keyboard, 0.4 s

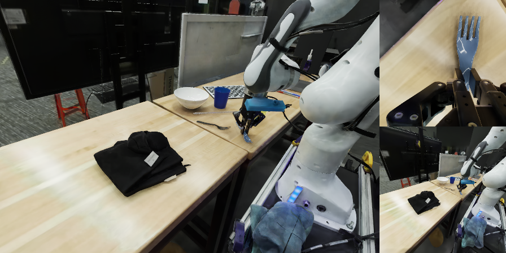R 266 440 717, -1 100 -1, -100 -1 -8, 15. Camera 458, 4 52 85, 100 -7 0

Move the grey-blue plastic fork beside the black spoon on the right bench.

> x15
